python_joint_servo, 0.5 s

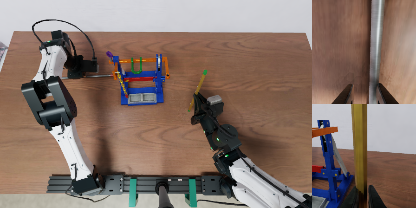R joints 28 64 9 52 9 4, 307 -121 191, 95 31 -6, 31 -95 -6, 11. L joints 15 140 118 -60 6 102, 490 375 26, 15 -5 -99, -99 -7 -15, 24. Camera 60 34 796, 34 -1 -94, 0 -100 1
right.servo_j([0.488, 1.119, 0.149, 0.905, 0.163, 0.078])
right.gripper.move(0.011)
left.servo_j([0.263, 2.448, 2.054, -1.043, 0.103, 1.776])
left.gripper.move(0.024)

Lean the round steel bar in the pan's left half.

right.gripper.move(0.000)
left.servo_j([0.259, 2.456, 2.030, -1.045, 0.102, 1.771])
